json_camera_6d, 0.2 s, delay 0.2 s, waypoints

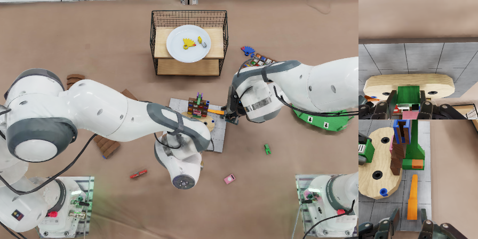R 195 -31 1100, -48 16 87, 18 -95 27, 35. L 65 33 1061, 15 -44 89, -98 -18 8, 35. Camera 1065, -3 -32 -95
{"right": {"position": [0.195, -0.031, 1.100], "rotation": [-0.862, -0.281, -0.422, 0.176, -0.946, 0.271], "gripper": 0.035}, "left": {"position": [0.065, 0.033, 1.061], "rotation": [-0.120, 0.881, 0.457, -0.981, -0.177, 0.083], "gripper": 0.035}}

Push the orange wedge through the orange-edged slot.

{"right": {"position": [0.194, -0.030, 1.102], "rotation": [-0.859, -0.282, -0.427, 0.174, -0.946, 0.274], "gripper": 0.035}, "left": {"position": [0.065, 0.034, 1.065], "rotation": [-0.121, 0.880, 0.458, -0.981, -0.178, 0.082], "gripper": 0.000}}
